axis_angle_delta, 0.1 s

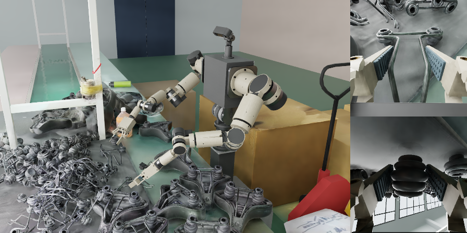R 676 -159 52, 68 44 -59, -54 84 1, 50. L 676 369 68, 56 -46 -68, -66 -75 -3, 49. Camera 948 1674 884, -32 -88 -34, -94 34 0

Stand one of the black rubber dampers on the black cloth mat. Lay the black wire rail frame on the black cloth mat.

right position: -0.1 0.0 -0.3; rotation: -0.69 0.12 0.71 0.1; gripper: 1.0
left position: 0.3 -0.2 -0.9; rotation: -0.01 -0.01 -1.00 0.3; gripper: 0.5
